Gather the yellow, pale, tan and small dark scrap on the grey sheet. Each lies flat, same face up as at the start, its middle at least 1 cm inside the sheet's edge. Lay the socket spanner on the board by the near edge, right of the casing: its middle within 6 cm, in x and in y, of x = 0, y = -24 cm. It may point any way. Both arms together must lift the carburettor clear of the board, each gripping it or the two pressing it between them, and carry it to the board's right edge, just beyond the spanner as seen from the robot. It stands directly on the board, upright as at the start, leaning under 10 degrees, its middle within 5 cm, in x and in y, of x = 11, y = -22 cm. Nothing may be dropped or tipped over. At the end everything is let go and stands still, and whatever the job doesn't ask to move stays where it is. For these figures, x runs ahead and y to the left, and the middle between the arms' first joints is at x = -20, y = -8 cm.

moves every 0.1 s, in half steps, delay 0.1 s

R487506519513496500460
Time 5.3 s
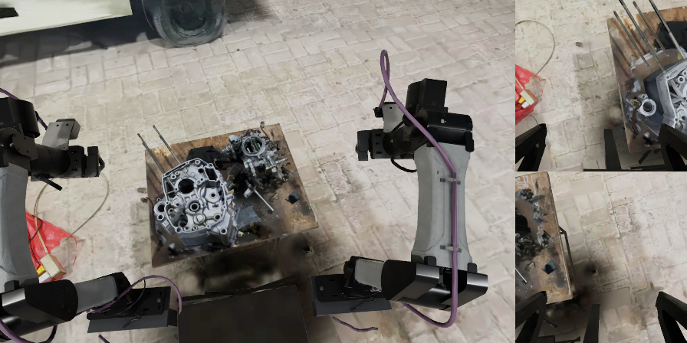C559 R574647356498587549600500505090 L396647343497590544600500507090

R472512538527490498460
R452530537531484500464
R439536529533480502484
R451522525528486503492
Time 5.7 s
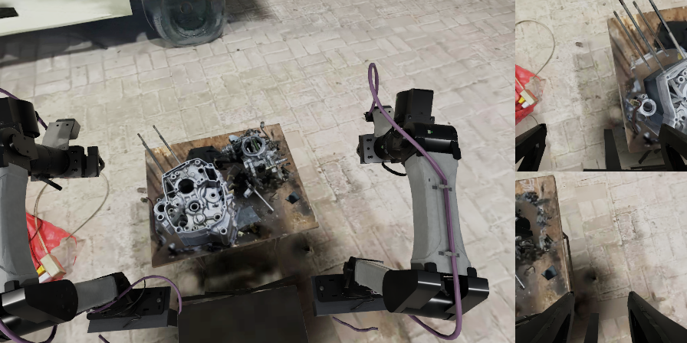C559 R568654358494583555599499512036 L396647343497590544600500507090

R451524522527486504500
R445530522527484504500
R450530515521486503500
R447530515522484505500
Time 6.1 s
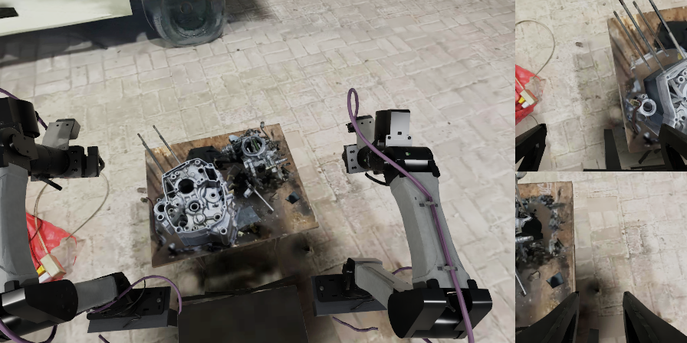C559 R561661359489579561598498520036 L396647343497590544600500507090

R446530519525484505500
R452528514521486506500
R449530513521486506500
R444528517525486508500
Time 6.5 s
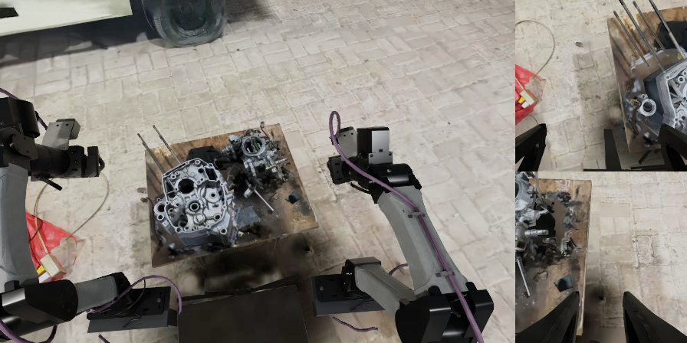C559 R553669359482575564596498529036 L396647343497590544600500507090

R453522512521488506500
R452524514519486508500
R450524518523486509500
R440538513523482509500
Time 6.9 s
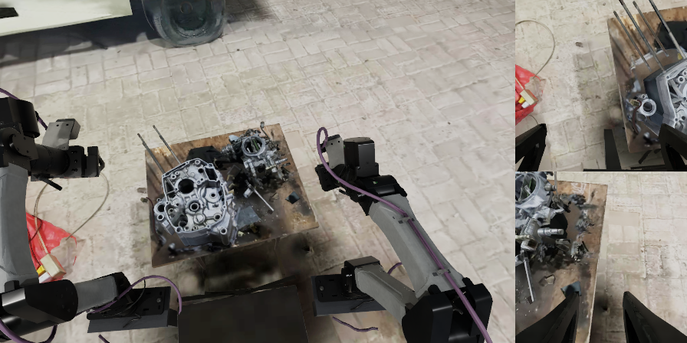C559 R546676360475570567593498537036 L396647343497590544600500507090

R436540511522482511500
R437528515526482512500
R438526520524484514500
R441526517523484512500
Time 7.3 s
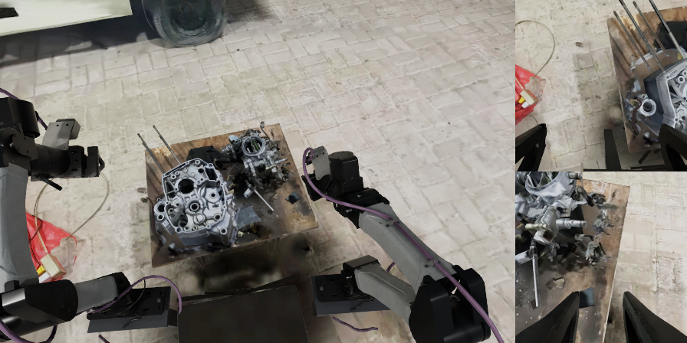C559 R537686359467566568589498546036 L396647343497590544600500507090

R443524516521484513500
R445518514521484513500
R446518513521484513500
R446516510520484515500
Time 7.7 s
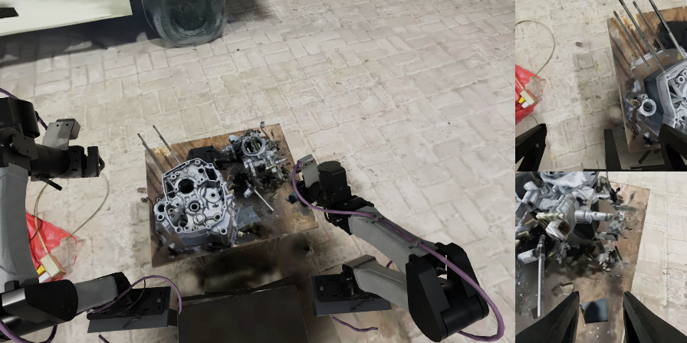C559 R530694360460561568585497552036 L396647343497590544600500507090

R448514509520484515500
R449512508519484513500
R449510508519486513500
R453512505516486513500
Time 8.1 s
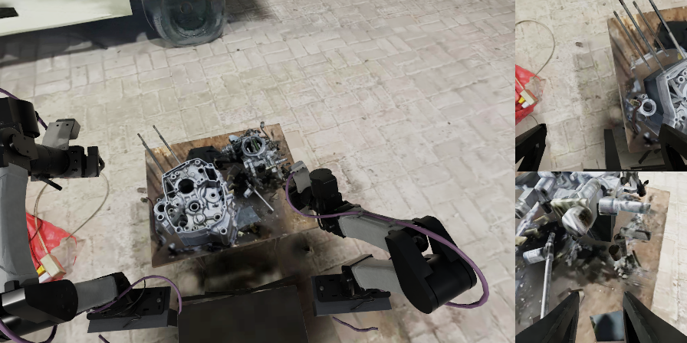C559 R524701360454557568581497558036 L396647343497590544600500507090

R457514501513486513500
R468502503512490511500
R473500499510492510500
R476502496506492508500
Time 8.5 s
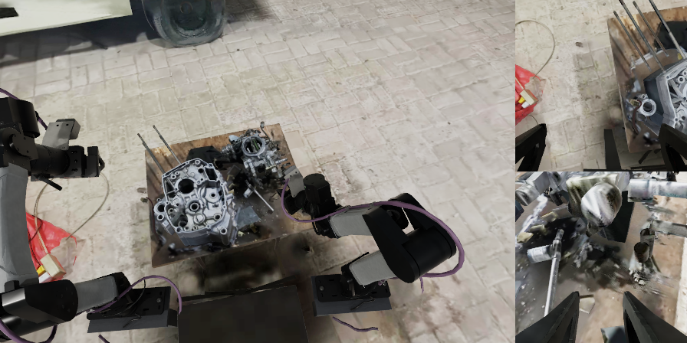C559 R520706360449554567579497562036 L396647343497590544600500507090

R481514492502492506500
R485514491501494504500
R487510490500494503500
R487508490500494503500
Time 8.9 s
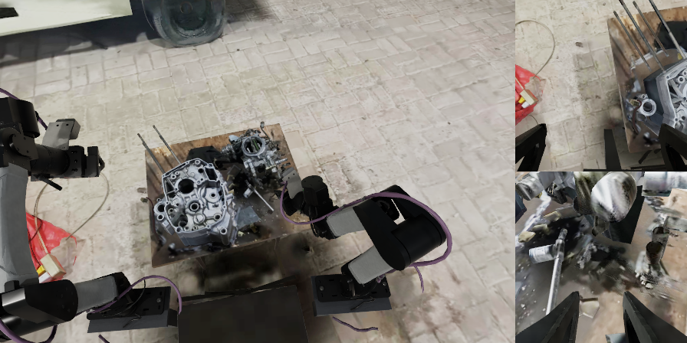C559 R518708360448553567577497563036 L396647343497590544600500507090

R488510489498494504500
R490516488497494503500
R489518486496494501500
R490512488497494503500
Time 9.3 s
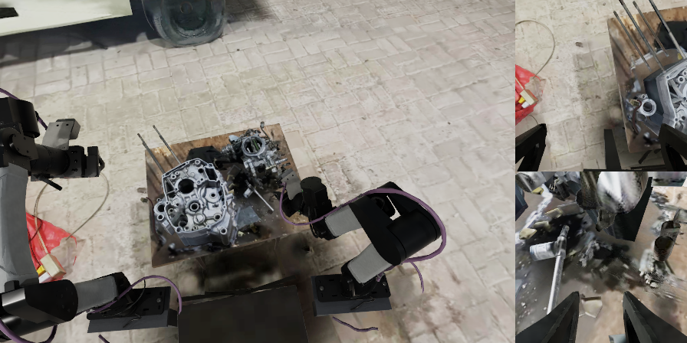C559 R518710360447554566577498564036 L396647343497590544600500507090

R491508489
R492502491
R492502491
R494502492
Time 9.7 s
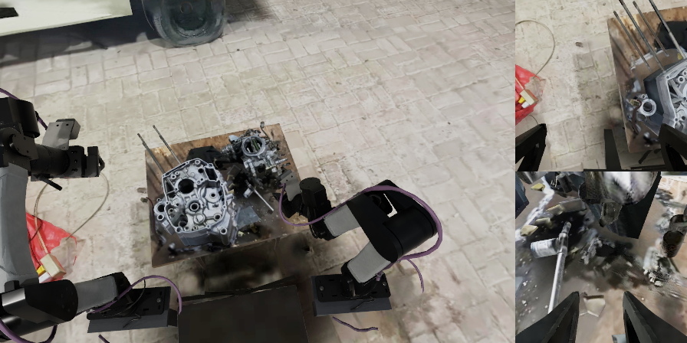C559 R517711359446554565576498565036 L396647343497590544600500507090

R494502492
R494504492
R495502494
R497502497
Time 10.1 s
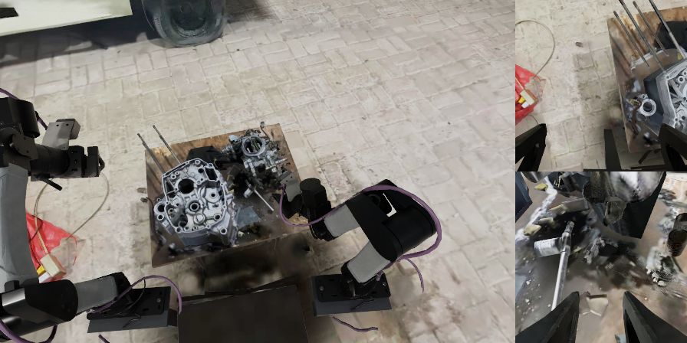C559 R517711358445554564575499566036 L396647343497590544600500507090

hold
hold
hold
hold
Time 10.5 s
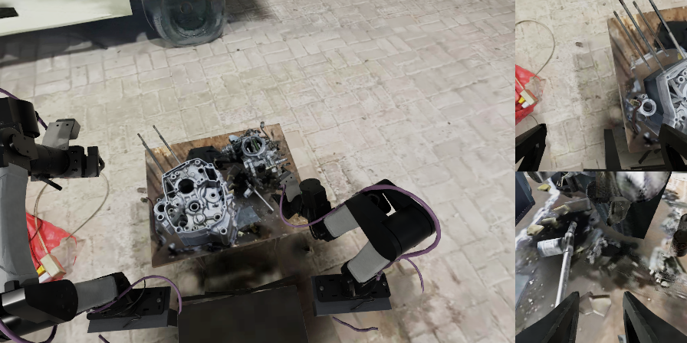C559 R516711358444554564575499566036 L396647343497590544600500507090

R493504495502486499508
R486506493502470499508
R485508497502464499505
R487504506504464499500
R486502514506470501500
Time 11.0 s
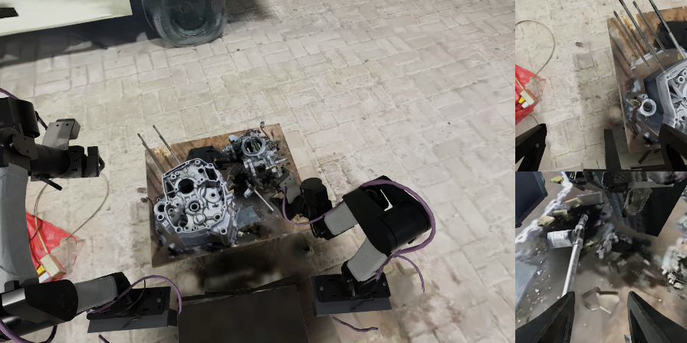C559 R515713357438554557568500574043 L396647343497590544600500507090

R490506516506476501500
R495510512504484499500
R499506511506492501500
R497500513508496501500
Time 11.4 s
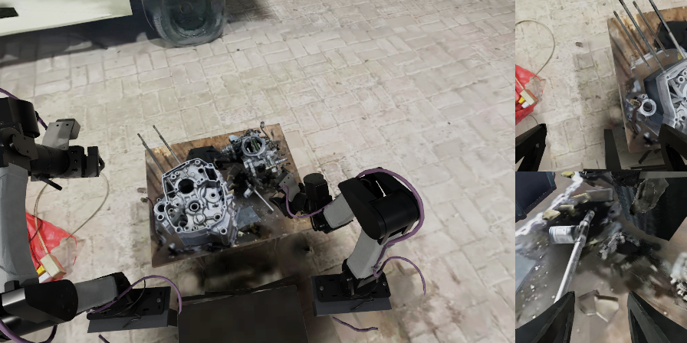C559 R514716358433555550560501580043 L396647343497590544600500507090

R499500514508498501500
R500502513506498501500
R500502510
R500504510
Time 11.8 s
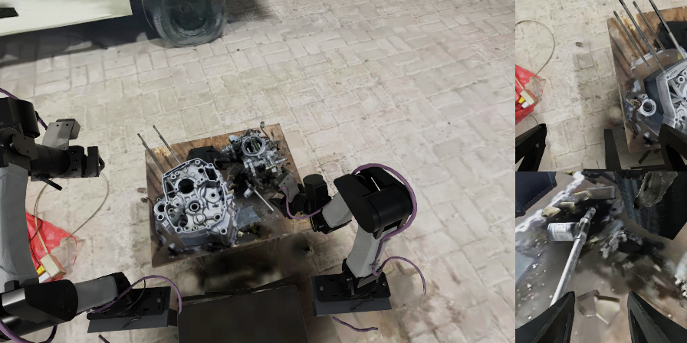C559 R514717358432554550559501580043 L396647343497590544600500507090

R500506510
R501510507
R502510506502498499500
R504506505
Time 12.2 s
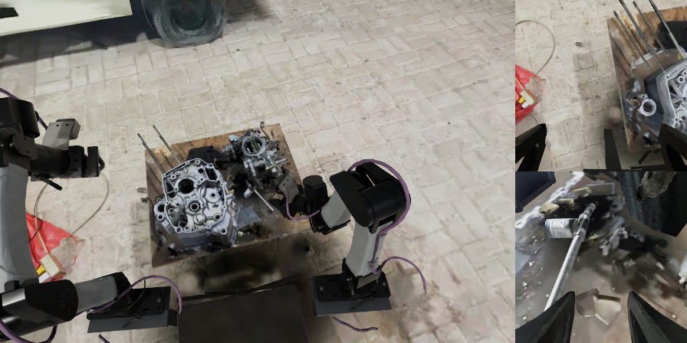C559 R514719359432553550559500581043 L396647343497590544600500507090

R505506503
R505506503
R505506503
R505506503
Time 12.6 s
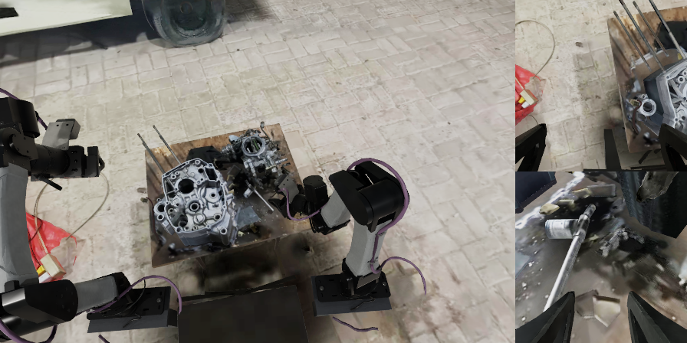C559 R514719359431553550559500581043 L396647343497590544600500507090

R503506503
R501506502
R503506500
R503506497
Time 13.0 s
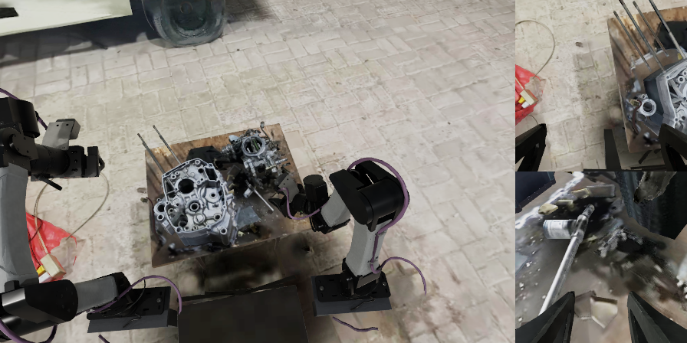C559 R514719359431553550558500581043 L396647343497590544600500507090

R503506497
R503506497
R503506497
R503506497
R503506497
R503506497
R503506497
R503506497
R503506497
R503506497
R502506499
R502506499
R502504499
R500504497499500498495
R500504497499502498495
R502504499499502498495
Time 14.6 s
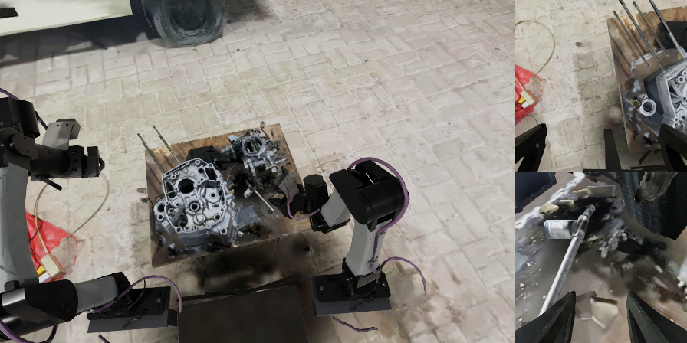C559 R514719359431553549558500582040 L396647343497590544600500507090

R502504499499502498495
R504504499499502498495
R504504499499502498495
R503504500499502498495
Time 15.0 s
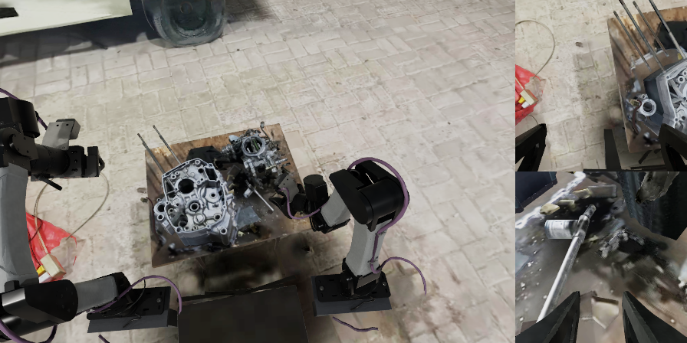C559 R514719359431553549558500582034 L396647343497590544600500507090

R502504499499502498495
R503504500499502498495
R503504500499502498495
R503504500499502498495
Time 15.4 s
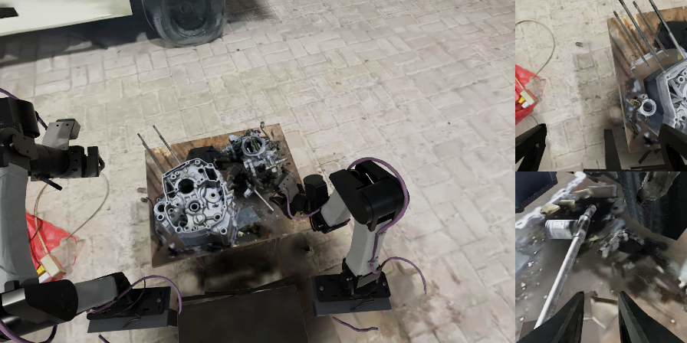C559 R514719359430553549558500582027 L396647343497590544600500507090

R503504500499502498495
R503504500499502498495
R503504500499502498495
R503504500499502498495
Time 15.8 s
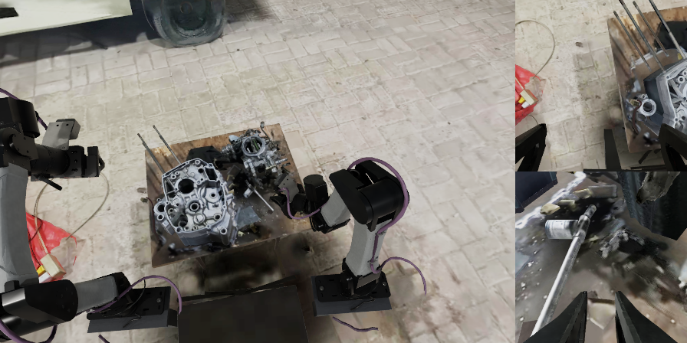C559 R514719359430553549558500582022 L396647343497590544600500507090

R503504500499502498495
R502504499499502498508
R502504499
R503504500
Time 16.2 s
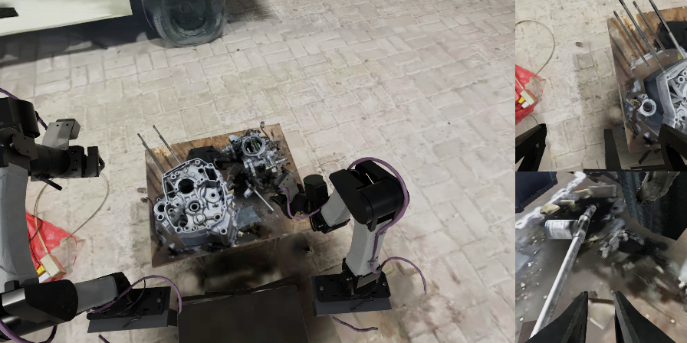C559 R514719359431553549558500582021 L396647343497590544600500507090

R504504499
R504504499
R502504499
R502504499
R503504500
R505496496497502497500
R505488491493500495500
R504470489495496497500
R501456486496490498500
R493436485500480503500
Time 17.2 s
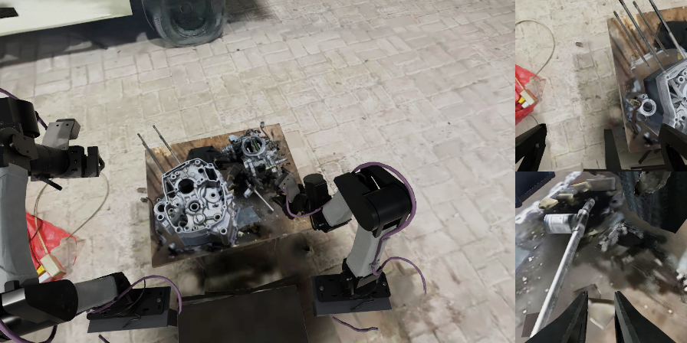C559 R515719357433557547558501581021 L396647343497590544600500507090

R485416489505472509500
R462406482511460514500
R445410470516450516500
R425432450513444515500
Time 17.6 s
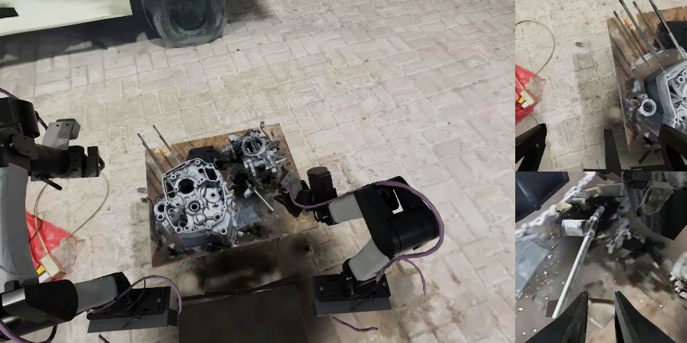C559 R516712355431560540551502586021 L396647343497590544600500507090

R415448440511440514500
R428452453511452514500
R429452457513454515500
R430454462512454518500
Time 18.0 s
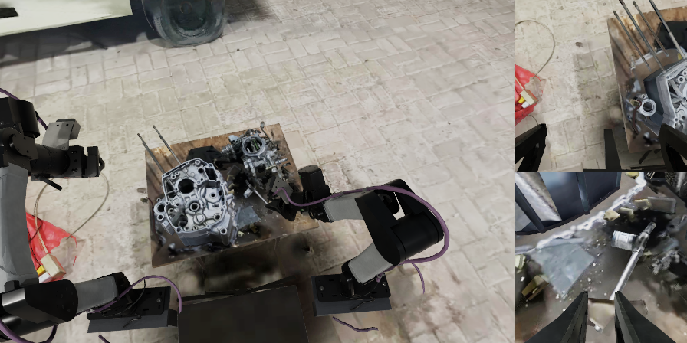C559 R508710347424560523531503595021 L396647343497590544600500507090

R431454466512458518500
R436460470512460518500
R443462474511466517500
R444464476510468518500
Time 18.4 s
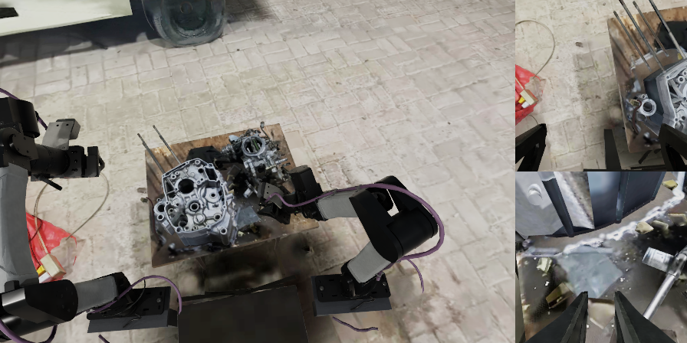C559 R501710341421560510515503599021 L396647343497590544600500507090

R448464481511470520500
R455462486511474520500
R458462490510478518500
R461464493510480518500
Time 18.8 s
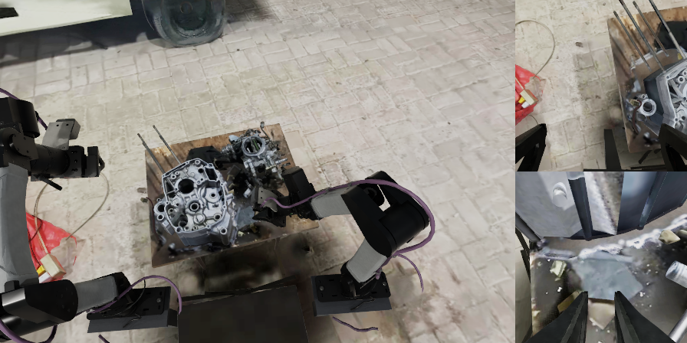C559 R497712338420560502505503600021 L396647343497590544600500507090

R462468495508482519500
R464472494507482518500
R462468495508482519500
R464460501509484521500
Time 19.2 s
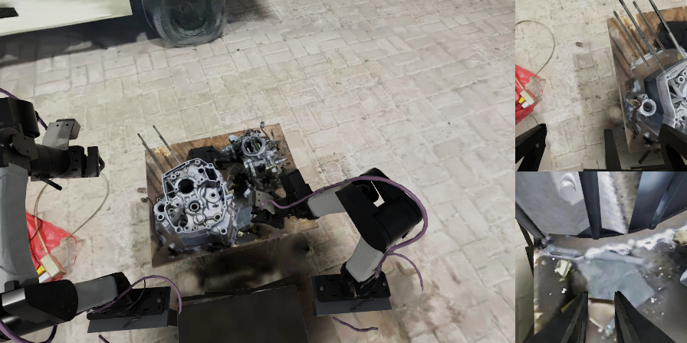C559 R496714336421561498501504600021 L396647343497590544600500507090

R467456504509486521500
R470456504509488521500
R470456504509488521500
R471458503508490519500
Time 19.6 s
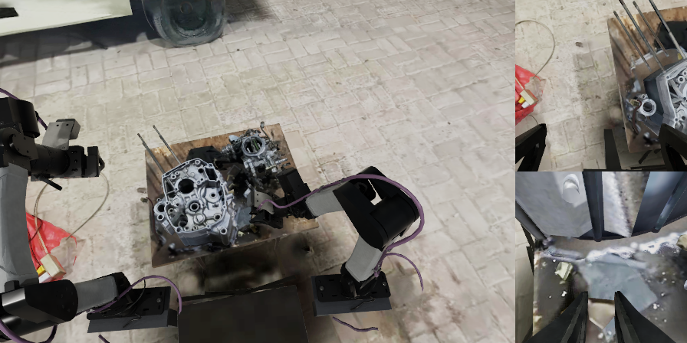C559 R495714336421561496498504600021 L396647343497590544600500507090

R471456503508490519500
R474460503510492518500
R481468502509494514500
R490476503506496511500
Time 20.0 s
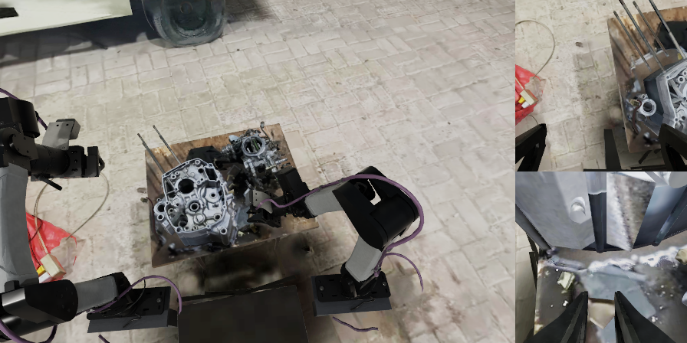C559 R492711336417556494494502600021 L396647343497590544600500507090

R494482502505498506500
R498488504
R500494503
hold
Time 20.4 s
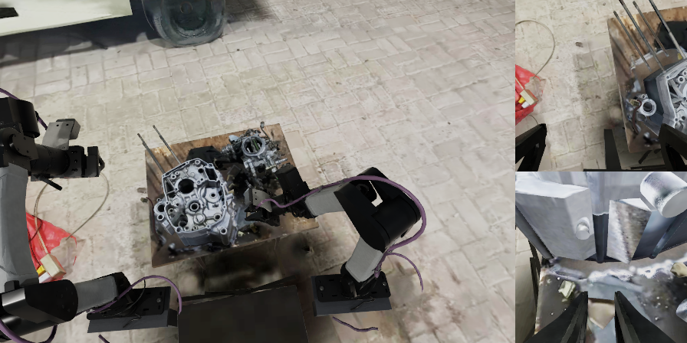C559 R491709336416553494493500600021 L396647343497590544600500507090

hold
R501504502
R501504502
R501504502
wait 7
R484504506503504500500
R465508508505504503500
R460518502504502505500
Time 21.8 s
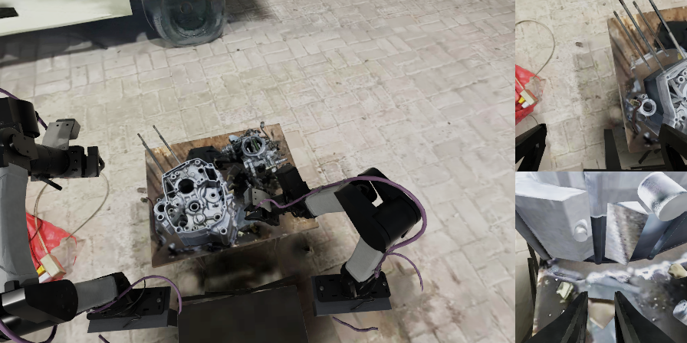C559 R490709336416553496493498600021 L396647343497590544600500507090

R467528498
R482522500
R489520499498504501500
R495522497
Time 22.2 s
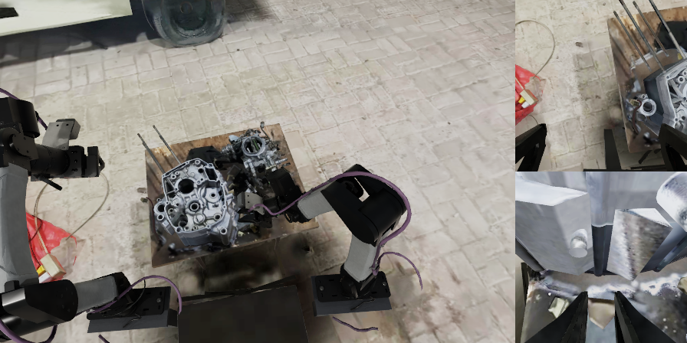C559 R485711336415552496493496600021 L396647343497590544600500507090

R499528493495502497500
R504530492493500495500
R507530489493500495500
R507530489493500495500
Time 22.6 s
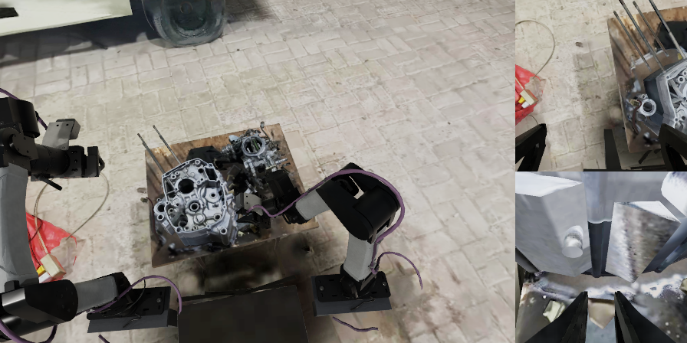C559 R485713336415552496493496600021 L396647343497590544600500507090

R507530489493500495500
R505526491495500497500
R505520491
R505516491
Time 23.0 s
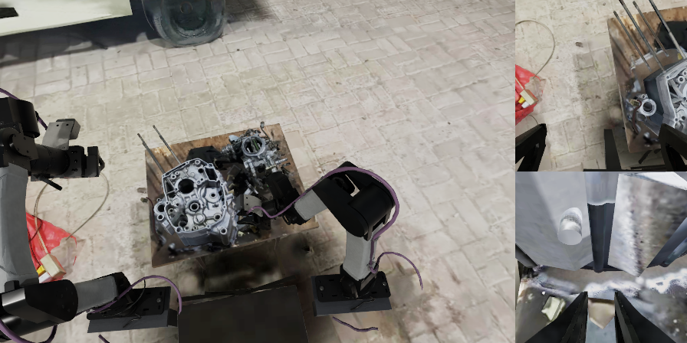C559 R485716336416553496493498600021 L396647343497590544600500507090

R505514491
R505514491
R507514489
R507514489
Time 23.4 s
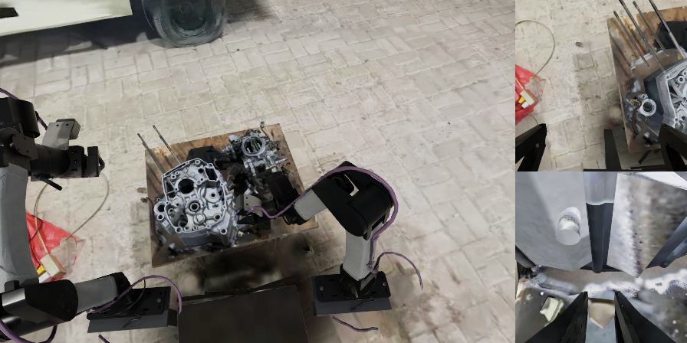C559 R485716336415553496493497600021 L396647343497590544600500507090

R505512491
R502506496
hold
hold
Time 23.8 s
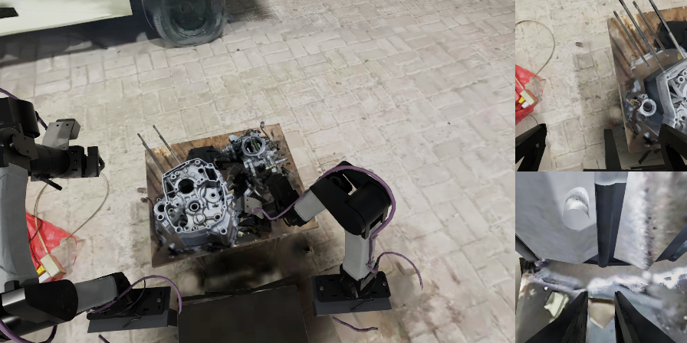C559 R486718335416554495493499600021 L396647343497590544600500507090

hold
R500500500500500500514
R500500500500500500508
hold
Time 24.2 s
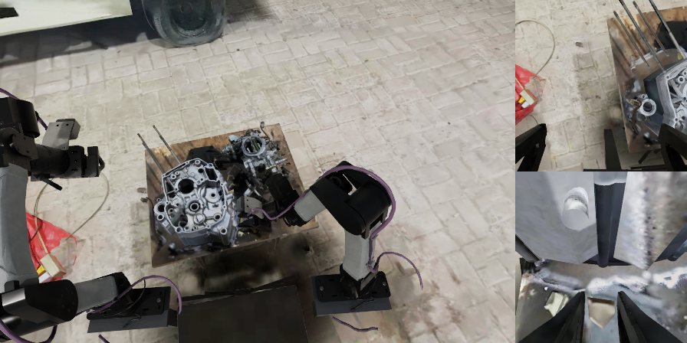C559 R486718335416554495493499600029 L396647343497590544600500507090

hold
hold
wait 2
R505486503496506495500
R509474505494510492500
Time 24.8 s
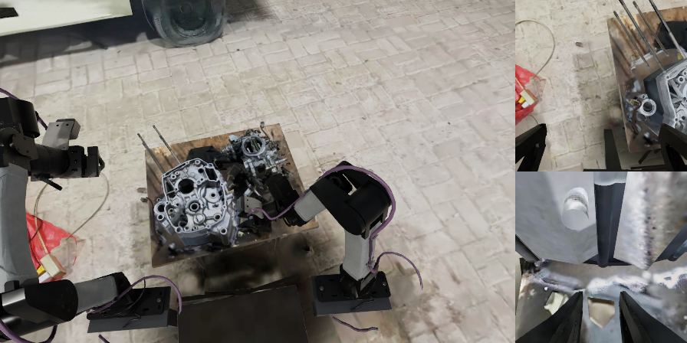C559 R486718335416554495494500600030 L396647343497590544600500507090

R519450523497526487500
R526426544504538486500
R533434553506548485500
R540456552504552483500
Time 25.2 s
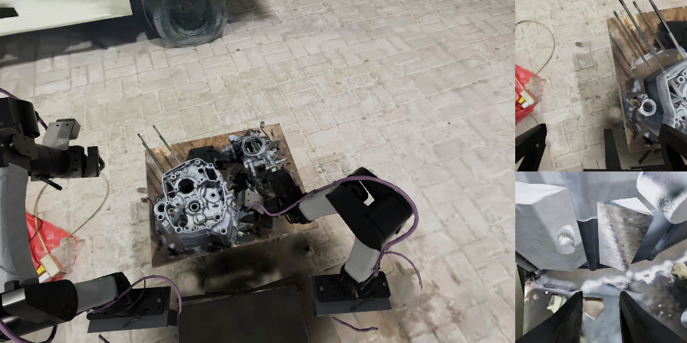C559 R487710338418557505505498600030 L396647343497590544600500507090

R548486546502556480500
R553502539501558479500
R553504537501558479500
R550500539502556480500
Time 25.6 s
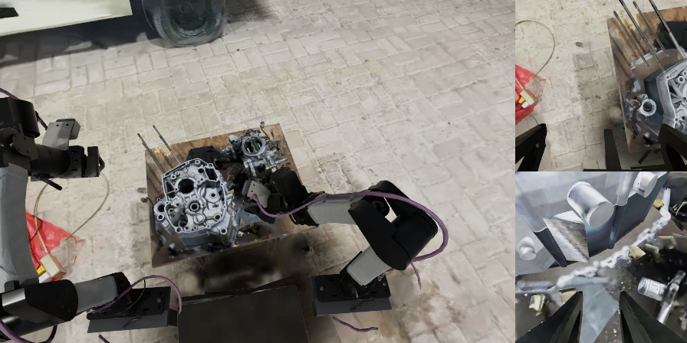C559 R493706344426563526529495596030 L396647343497590544600500507090

R551496541503556482500
R553494539503558482500
R552496538503558482500
R549496538504556483500
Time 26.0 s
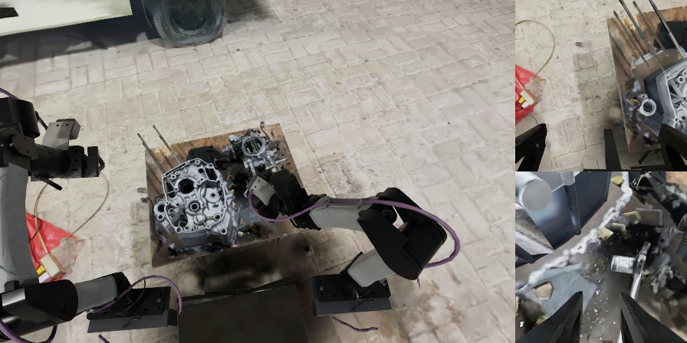C559 R499707348441569543551491585030 L396647343497590544600500507090

R538494534505544488500
R528494531505536491500
R517496527505530493500
R510498525503528495500
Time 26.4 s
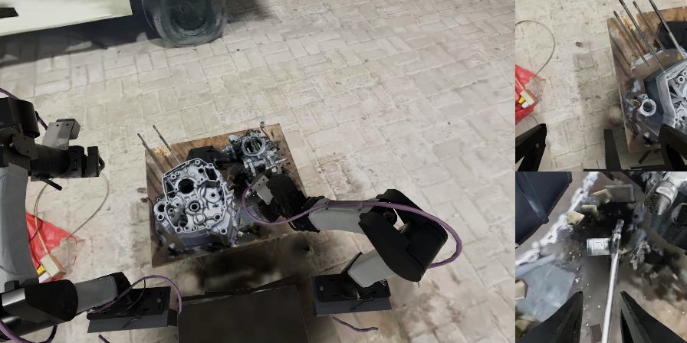C559 R504709351455572552566487574030 L396647343497590544600500507090

R506498523503522495500
R504500520503518495500
R502500519503516495500
R498502517502514496500
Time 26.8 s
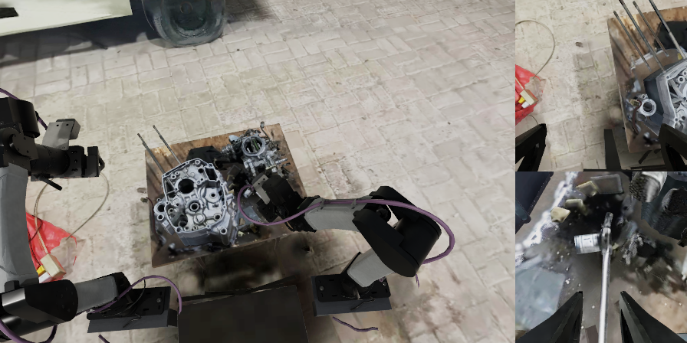C559 R505711352462574555571486568030 L396647343497590544600500507090

R500498516503510497500
R500492516504508499500
R499486514504506499500
R497486513504506499500
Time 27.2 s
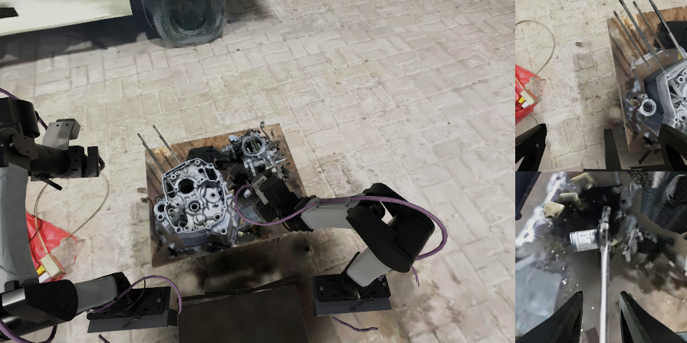C559 R505713352465575556573485566030 L396647343497590544600500507090

R497486513504504499500
R497488513
R499490511
R501494507
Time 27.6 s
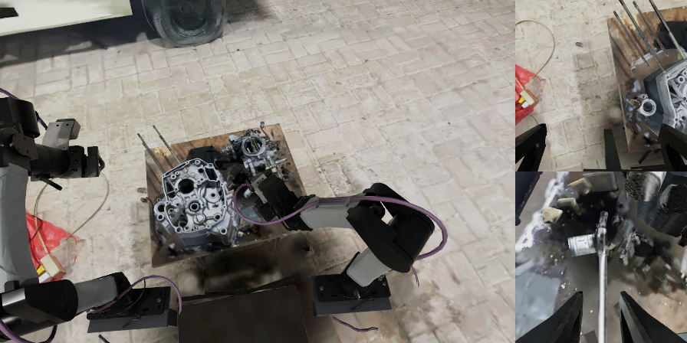C559 R504711354466574557574484565030 L396647343497590544600500507090

R503498503
hold
hold
hold
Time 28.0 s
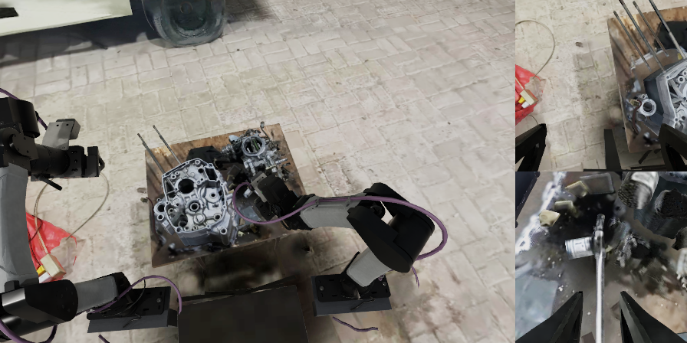C559 R505711354467574558575483564030 L396647343497590544600500507090

hold
R495506507504500505495
R492512512506500508495
R495522509505500506500
R500526503
R502522499
